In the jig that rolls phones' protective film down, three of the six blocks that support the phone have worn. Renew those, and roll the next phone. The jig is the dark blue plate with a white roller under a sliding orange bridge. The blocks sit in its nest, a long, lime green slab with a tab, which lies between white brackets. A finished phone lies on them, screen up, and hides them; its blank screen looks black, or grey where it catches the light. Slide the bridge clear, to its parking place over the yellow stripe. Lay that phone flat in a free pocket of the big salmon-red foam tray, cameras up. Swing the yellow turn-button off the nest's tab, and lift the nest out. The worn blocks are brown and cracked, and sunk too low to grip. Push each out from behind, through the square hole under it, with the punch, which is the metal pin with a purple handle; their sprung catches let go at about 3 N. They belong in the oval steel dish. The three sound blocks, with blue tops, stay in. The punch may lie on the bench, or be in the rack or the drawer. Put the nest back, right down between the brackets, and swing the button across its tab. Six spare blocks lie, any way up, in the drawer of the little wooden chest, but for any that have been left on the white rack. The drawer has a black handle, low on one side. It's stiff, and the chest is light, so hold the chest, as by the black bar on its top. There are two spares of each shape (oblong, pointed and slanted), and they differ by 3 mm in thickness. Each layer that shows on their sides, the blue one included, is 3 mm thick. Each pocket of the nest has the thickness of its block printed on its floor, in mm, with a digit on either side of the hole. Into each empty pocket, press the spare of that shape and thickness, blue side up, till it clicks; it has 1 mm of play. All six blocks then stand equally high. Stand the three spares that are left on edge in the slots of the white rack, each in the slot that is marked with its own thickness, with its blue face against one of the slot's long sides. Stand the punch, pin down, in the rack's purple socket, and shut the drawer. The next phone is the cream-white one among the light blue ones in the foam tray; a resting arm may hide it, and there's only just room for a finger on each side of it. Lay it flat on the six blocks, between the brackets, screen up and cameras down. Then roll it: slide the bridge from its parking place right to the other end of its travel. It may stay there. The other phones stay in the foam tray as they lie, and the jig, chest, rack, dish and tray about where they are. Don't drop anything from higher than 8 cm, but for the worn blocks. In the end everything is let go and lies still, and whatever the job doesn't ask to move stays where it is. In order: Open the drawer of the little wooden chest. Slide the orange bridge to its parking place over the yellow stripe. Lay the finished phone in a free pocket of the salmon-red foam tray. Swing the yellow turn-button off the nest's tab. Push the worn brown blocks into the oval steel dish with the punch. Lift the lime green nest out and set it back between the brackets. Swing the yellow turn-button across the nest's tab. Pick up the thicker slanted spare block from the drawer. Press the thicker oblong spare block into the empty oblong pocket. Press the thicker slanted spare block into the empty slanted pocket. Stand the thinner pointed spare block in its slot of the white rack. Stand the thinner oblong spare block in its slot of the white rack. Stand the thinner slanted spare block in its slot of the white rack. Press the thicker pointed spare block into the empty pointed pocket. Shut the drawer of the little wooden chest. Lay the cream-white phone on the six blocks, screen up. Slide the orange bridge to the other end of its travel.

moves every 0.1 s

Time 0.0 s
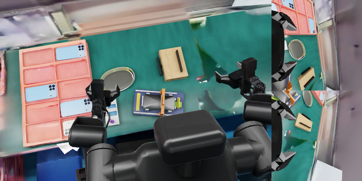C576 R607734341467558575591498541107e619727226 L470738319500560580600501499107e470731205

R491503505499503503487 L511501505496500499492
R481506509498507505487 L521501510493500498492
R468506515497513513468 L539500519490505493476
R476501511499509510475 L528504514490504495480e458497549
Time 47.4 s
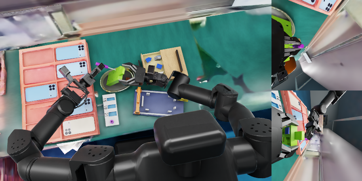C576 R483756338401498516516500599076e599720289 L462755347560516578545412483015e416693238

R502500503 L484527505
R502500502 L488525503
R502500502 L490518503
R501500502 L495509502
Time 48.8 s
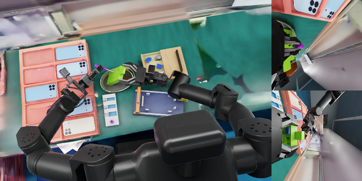C576 R484756339401499516516500599076e599720289 L459765349561515577544412483015e420699242

L504504499
L504504499
L504503499
L502502499
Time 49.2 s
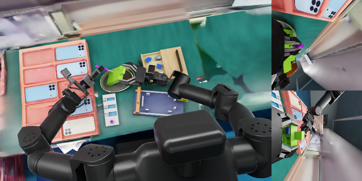C576 R484756339401499516516500599076e599720289 L460766348561516578544412483015e421700242

hold
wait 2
L503502498
L506503498
L508504497500501499490
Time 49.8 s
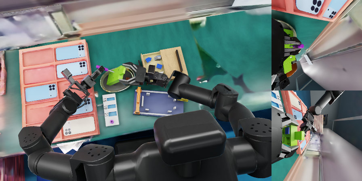C576 R484756339401499516516500599076e599720289 L461767348561516578545412483015e421701242

L510505496
L513506495
L515507494498502499490
L517508494498503499490
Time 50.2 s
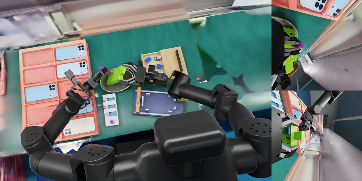C576 R484757339401499516516500599076e599720289 L465768347562515577544412483015e422702242

L510506496
L509506496
L509506495
L506504496
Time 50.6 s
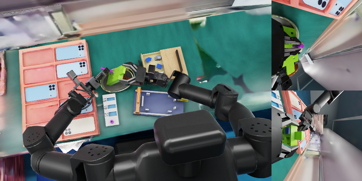C576 R484757339401499516516500599076e599720289 L467770347562515577544412482015e423703242

L504503496
L503503496
L503503497
L503503497
L503503497
L503502497
L502502497
L494498500
L486493503500500500490
L476488505
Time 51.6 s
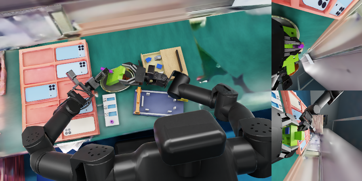C576 R483756338401498516516499599076e599720289 L466769346563516576543411483015e422702242

L469484509501498501490
L474486498501497501490
L483490485
L492496479
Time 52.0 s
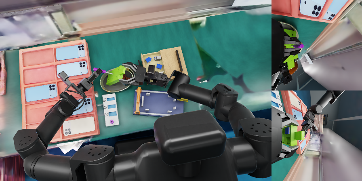C576 R484756339401499516516500599076e599720289 L458765343562516577544412483015e418697239

L494497480
L496497489
L496498498
L497497503
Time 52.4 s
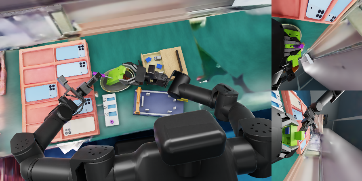C576 R484756339401499516516500599076e599720289 L457765338562516577544412483015e417695236

L496497503
L496497503
L496497503
L497497503
L497498502
L498499501
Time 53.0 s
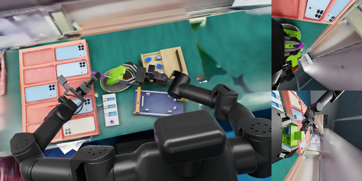C576 R484757339401499516516500599076e599720289 L457764339561516577544412483015e417695236

hold
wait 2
L502500500499502501490
L504501500498505503490
L505502499498504502490
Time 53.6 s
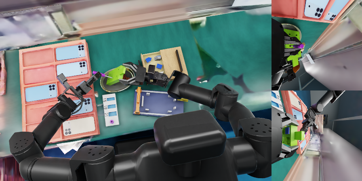C576 R484756339401499516516500599076e599720289 L457764339564518575545412482015e417695236

L504503499
L506505497
L507505498
L506504498
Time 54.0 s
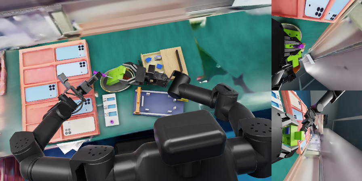C576 R484756339401499516516500599076e599720289 L458765339564518575545413483015e417695237

L504503498
L504503497
L504503497
L503502498
hold
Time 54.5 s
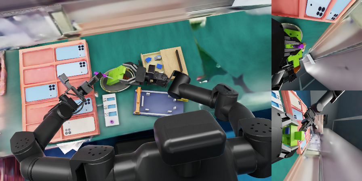C576 R484756339401499517517500599076e599720289 L459765339564518575545412483015e417695237

hold
L503502499
L506503498
L508504497
L511506496
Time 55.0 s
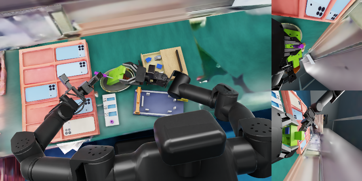C576 R484756339401499517517500599076e599720289 L459765339563518575546413482015e417696237

L514507495
L516509493498502499490
L518511491497503499490
L512508493
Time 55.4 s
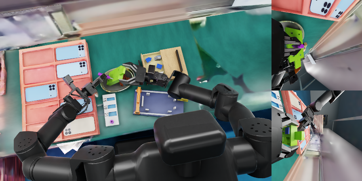C576 R484756339401499516516500599076e599720289 L464768338564519574545412483015e418697237

L508505495
L508505495
L506504496
L503504496
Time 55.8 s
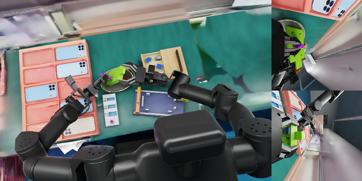C576 R484756339401499516516500599076e599720289 L466768337564519574545412483015e418698237

L502503497
L502503497
L501503497
L501503497
L501503497
L501502497
R500495500 L499497498
R500490500 L498491499
R501487500 L497486502500500500490
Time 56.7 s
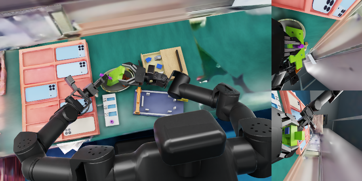C576 R483754338401499516516500599076e601720290 L466767337565519574545412483015e418696236

R501486502 L495484504501499500490
R501491501 L496489503
R502496500 L497494503
R502499500 L492494503
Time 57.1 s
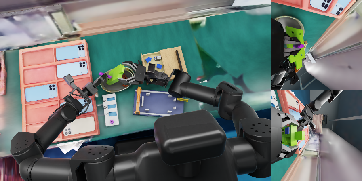C576 R483751338401498517517500599076e603719291 L466764337565519574545412483015e416694235

L485491504
L473484507
R502501501 L464480509
R502501501 L466481510
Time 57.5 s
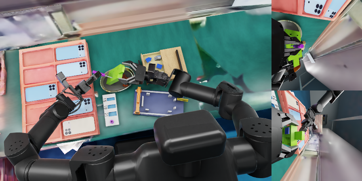C576 R484751339401498517517500599076e603718291 L457759338565519574545412484015e415690235

L474485508
R499500498 L487490506
R498500498 L493494505
R499500498 L497496503
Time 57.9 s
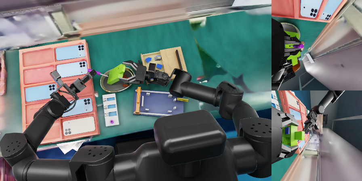C576 R484751339401499517517500599076e603718291 L452757339565519574545412483015e414689235

R498499498 L497496503
R498499498 L497496503
R499499498 L497496503
L497496503
L498497502
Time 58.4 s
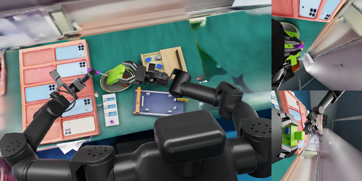C576 R484751338401498516516500599076e604718291 L452756340564519574545412483015e414688235

hold
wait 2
R500490500
R500480501
R510475500509497499490 L501500497501499502490
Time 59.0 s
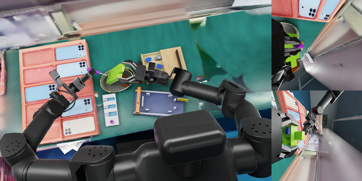C576 R484746338401499515515497599076e607716293 L452755340564519575546413483015e413688234

R519477497517494497490 L502501495501498503490
R529487496525493495490 L509503477501496510490
R532492492532492494490 L515503462503493517490
R534499492533493493490 L524503444502491522490
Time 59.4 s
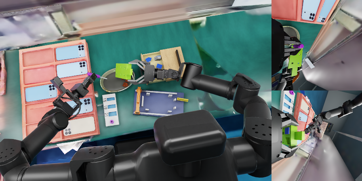C576 R495742334400503504502458591076e617710296 L454755331550527582565425485015e411682227

R533499493532493493490e526488499 L528503435501490525490
R532500492532492493490e525489497 L530501432500491526490
R531499493532493494490 L528501434498491526490
R518498498518497497490 L518501459498495514490
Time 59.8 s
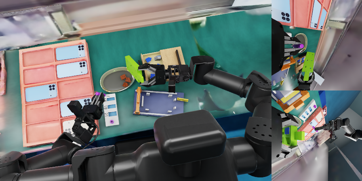C576 R508744330401513496487423563076e627705296 L464754308525541588590456495015e410675220

R517496498518496497490 L517502461497496514490
R512498496514496497490 L510501472499496513490
R518497498518496496490 L518503461497496514490
R512498497514497497490 L511501472498496513490
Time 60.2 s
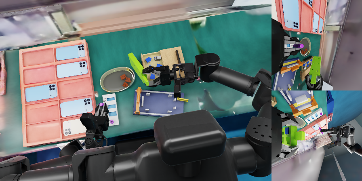C576 R514744327402520493479411541076e632701295 L468754295509547588597477502015e410676218

R517498498518496496490 L517505467495497511490
R523501492528492493490 L516508458495495520490
R528500492531490492490 L518515464495497514490
R526499491531489492490e523486488 L513521478496499506490
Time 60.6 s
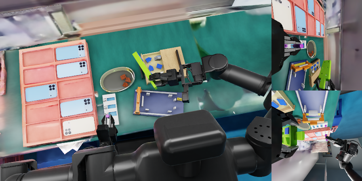C576 R524746323406534491466406499076e641694293 L473759282493552585600498509015e412683216

R525499490531489492490e522487487 L505522490499500503490
R525501488530488492490 L503521495e507516493
R525503487529486490490 L501512498e504509493
R524502488528486489490 L501504498
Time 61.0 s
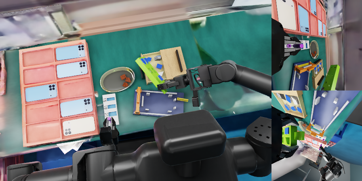C576 R535749318414551493458423451076e649688289 L474765280493552585600500509015e414688215

R524503488527485489490 L502501499
R524505486526483488490
R523507485525482487490
R523508485524481486490
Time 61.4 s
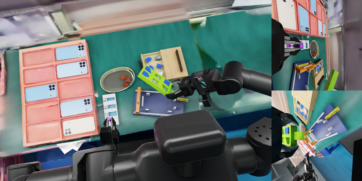C576 R545753313428569496464458417076e654682286 L474765280493553585600500509015e414688215

R523513484523480484490
R522516484521479483490
R520526483517480483490
R518535484515481484490
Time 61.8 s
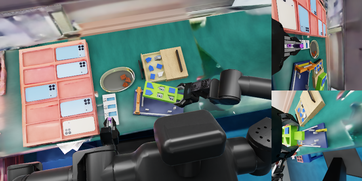C576 R556763308449586502486494401076e654681286 L474765280493553585600500509015e414688215

R509539486508487490490
R502540489502494496490
R501534494e493518497
R501526494e495515496
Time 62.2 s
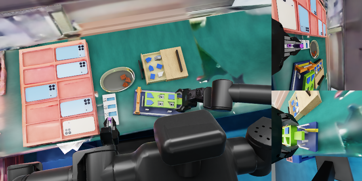C576 R558777306455589503494500400076e651687287 L474765280493553585600500508015e414688215

R498512497
R498504498
hold
hold
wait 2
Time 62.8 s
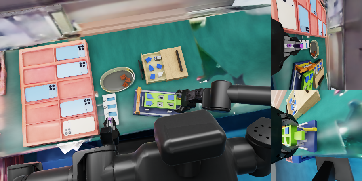C576 R558779305455589503494500400076e650689287 L474765280493553585600500508015e414688215

hold
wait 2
R500502500
R500504500
R500505499500500501490
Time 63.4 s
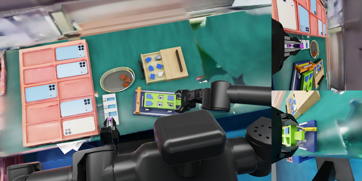C576 R557780305454589502494500400076e650689286 L474765280493553585600500508015e414688215

R500505499
R501506499
R502506500
R500505500
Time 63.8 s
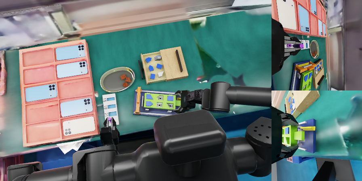C576 R557782305454589502494499400076e650690286 L474765280493553585600500508015e414688215

R500506500
R500506500
R501506499
R501505499
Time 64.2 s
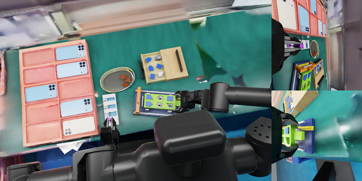C576 R557784305454589502494499400076e649691286 L474765280493553585600500508015e414688215

R500506499
R500504500
R500504500
R500505500
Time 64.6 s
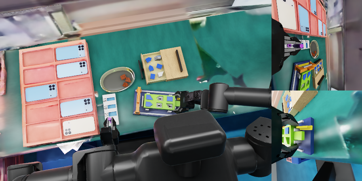C576 R557786305453588502494500400076e649692286 L474765280493553585600500508015e414688215

R501506499
R501505499
R501506500
R501507500
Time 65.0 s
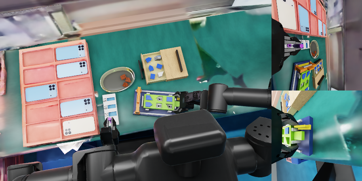C576 R557788305453588502494499400076e648692286 L474765280493553585600500508015e414688215

R501506500
R501505500
R502506500
R502506500
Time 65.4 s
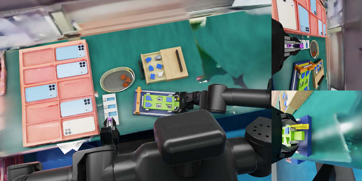C576 R557790305453588502494499400076e648693286 L474765280493553585600500508015e414688215

R501505499
R502503500
R500500500
hold
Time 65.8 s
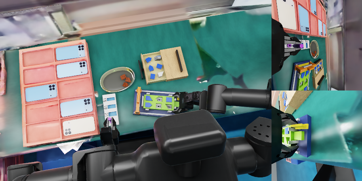C576 R557790305453588502494499400076e648694286 L474765280493553585600500508015e414688215

hold
hold
L499502498
L499505497499501501490
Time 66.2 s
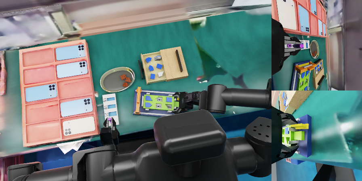C576 R557790305453588502494499400076e647694286 L474765280493553585600500508015e414688215

L500505497
L500505498
L500506499
L500505499
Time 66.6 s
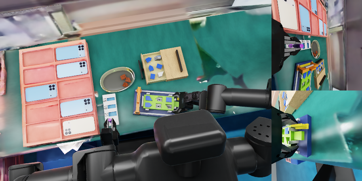C576 R557790305453588502494499400076e647694286 L474768279493553584600501507015e415689214

L500505500
L500506500
L500505500
L499505499
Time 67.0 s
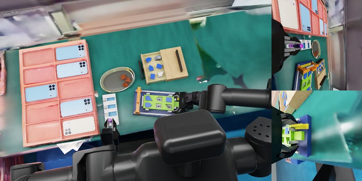C576 R557790305453588502494499400076e647694286 L474769279493553585600501507015e416691214

L499506499
L500506500
L500506500
L499507499
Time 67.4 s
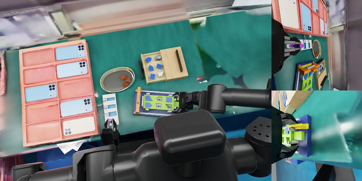C576 R557790305453588502494499400076e647694286 L474772279493553585600501507015e416692214

L499507499
L500507499
L500507499
L500505499
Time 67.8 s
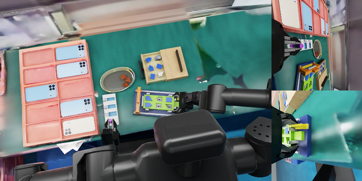C576 R557790305453588502494499400076e647694286 L475774279493553585600501507015e417694214

L499503499
hold
hold
hold
R500500500500500501514 L499501499500500499516
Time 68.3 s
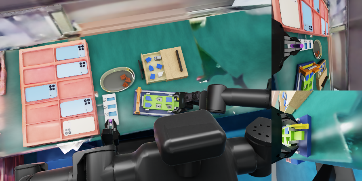C576 R557790305453588502494499400077e647694286 L474774279493553585600501507016e417694214

R500500500500500501511 L500501499500500500516
R500500500500500500508 L500500500500500500512
hold
hold
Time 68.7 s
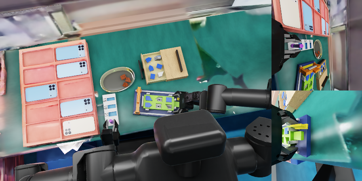C576 R557790305454589502494499400086e648693286 L474775279494553585600501507029e417694214

hold
hold
R500489500 L500491494
R502478500 L501483487
R504474503 L503475480
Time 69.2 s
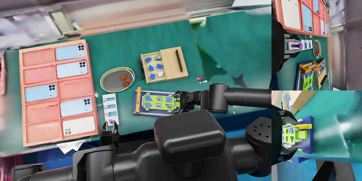C576 R557785304453588502494499400086e649691286 L475769276493552585600500507029e416690214

R502475504 L504468478499501500500
R505483505500500497479 L513463491500507500500
R508491506500501493479 L521460505500512499500
R513495508499502487464 L530465525501517498500
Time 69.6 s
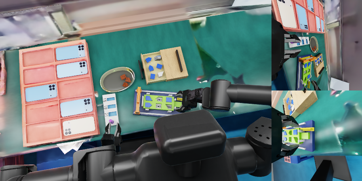C576 R561780305461592501493498400064e648689288 L482755275506553584600499494029e412681215

R514494510499502484475 L536472539502520499500
R516494514500502482464 L538481549503521500500
R519496514499502479475 L539490552503521501500
R515496514499502482478 L539497554503521502500
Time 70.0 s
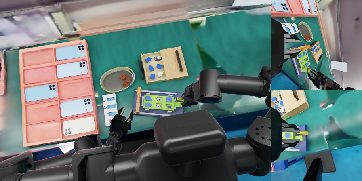C576 R569778308489599499489498401025e639692296 L499751292532553578593499462029e412682221

R511495513500502485489 L540502554502521502500
R508497507500502491494e485497514 L537508554501521504500
R501498505e495490510 L536511553501521505500
R503500505 L535515553499520507500e528544540
